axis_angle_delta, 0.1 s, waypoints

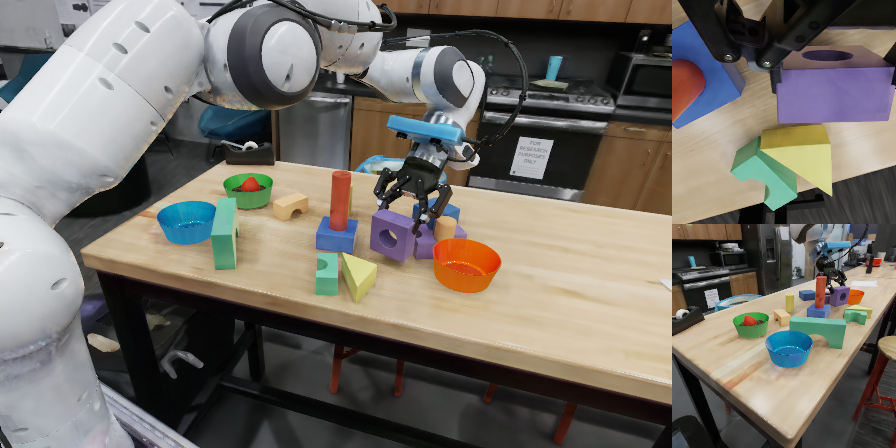R 515 -228 81, -70 13 -70, -18 -98 0, 71. Camera -130 -422 446, 78 39 -49, 46 -89 3

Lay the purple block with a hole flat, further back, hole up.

position: 1.8 0.9 8.0; rotation: 0.19 -0.94 0.28 5.6; gripper: 3.1
